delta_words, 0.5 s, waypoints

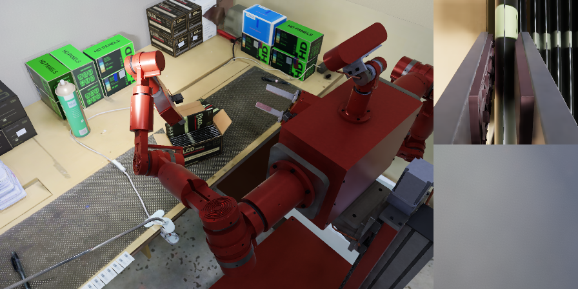R 158 762 944, -92 -30 25, 23 -93 -27, 94. L -125 819 895, 34 90 26, 41 11 -90, 8. Camera 977, 0 72 69, 100 0 0

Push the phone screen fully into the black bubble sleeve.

R right 0 L right 3 down 26 near 1 tipleft 1 close 8
